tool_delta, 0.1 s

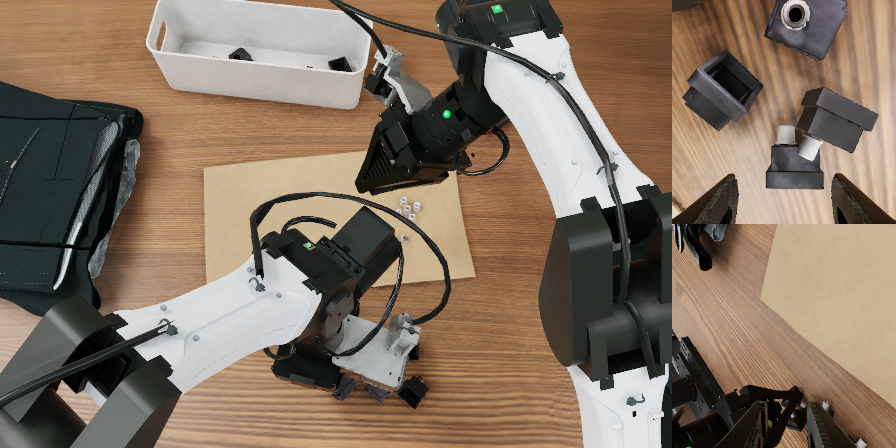R 24 753 396, -67 71 -21, 63 70 34, 22. L -32 871 243, 3 100 1, -26 1 -96, 46. Camera 910, -2 91 42, 100 2 0

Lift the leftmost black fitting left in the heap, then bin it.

R500500500500500500501 L496503514497496500501
